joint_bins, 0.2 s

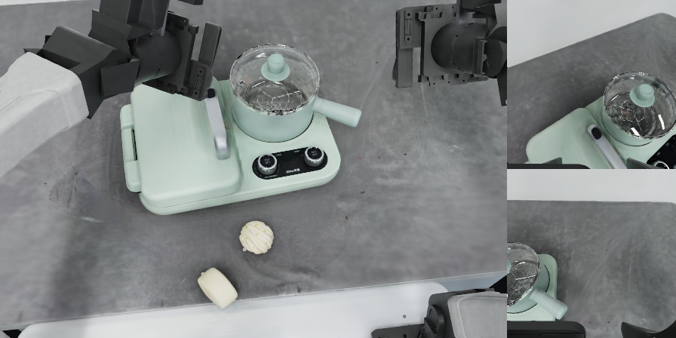R joints 1 72 75 -44 1 0, 335 -300 249, 76 0 -65, 1 -100 1, 73. L joints -35 95 87 -28 -5 -3, 385 44 230, 70 -39 -59, -49 -87 -1, 73. Camera -116 7 760, 52 -7 -85, -12 -99 1

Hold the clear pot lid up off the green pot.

128 128 128 128 128 128 252 121 143 143 131 130 130 253
